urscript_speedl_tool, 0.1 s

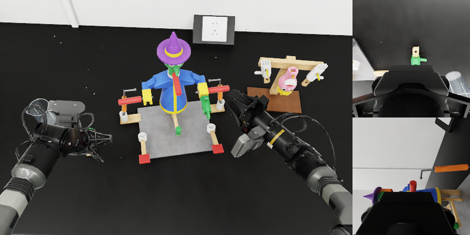R 151 646 416, -65 -5 76, -3 100 4, 30. L -231 735 337, 0 91 41, -100 3 -5, 30. Camera 824, 1 87 49, 100 -1 0

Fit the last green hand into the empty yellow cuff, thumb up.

speedl(in_tool([0.000, 0.000, 0.000, 0.00, 0.00, 0.00]), a=5) # right
rq_move(165) # right
speedl(in_tool([0.003, 0.011, 0.029, -0.01, 0.03, -0.09]), a=5) # left
rq_move(167) # left
